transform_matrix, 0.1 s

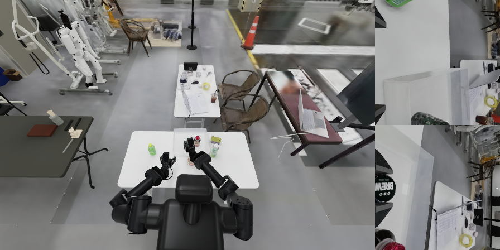R 632 30 138, 88 23 -42, 25 -97 0, 39. L 502 189 98, 86 -1 -50, -1 -100 -1, 95. Camera -85 22 1290, 62 1 -78, 3 -100 1
right matrix: 0.408 0.249 0.878 0.632 0.105 -0.968 0.226 0.030 0.907 0.000 -0.421 0.138; gripper: 0.039
left matrix: 0.504 -0.013 0.864 0.502 -0.015 -1.000 -0.006 0.189 0.864 -0.010 -0.504 0.098; gripper: 0.095

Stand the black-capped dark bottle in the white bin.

right matrix: 0.410 0.254 0.876 0.630 0.107 -0.967 0.230 0.032 0.906 -0.001 -0.424 0.130; gripper: 0.000
left matrix: 0.500 -0.020 0.866 0.503 -0.013 -1.000 -0.016 0.187 0.866 -0.003 -0.500 0.100
